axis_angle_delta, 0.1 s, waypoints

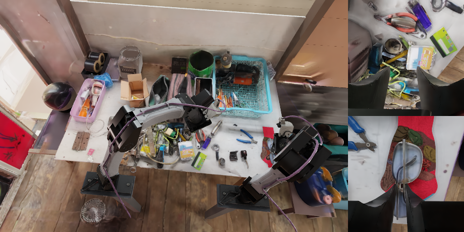R 243 -476 62, 49 6 -87, 6 -100 -3, 15. L 276 -60 166, 19 -34 -92, -90 -44 -3, 45. Camera -179 7 1031, 50 3 -86, 9 -100 2

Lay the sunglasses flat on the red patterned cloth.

right position: 1.0 -0.9 1.1; rotation: -0.14 -0.98 0.15 2.7; gripper: 0.0
left position: -9.2 -12.1 -5.5; rotation: 0.03 0.06 -1.00 30.5; gripper: 5.5
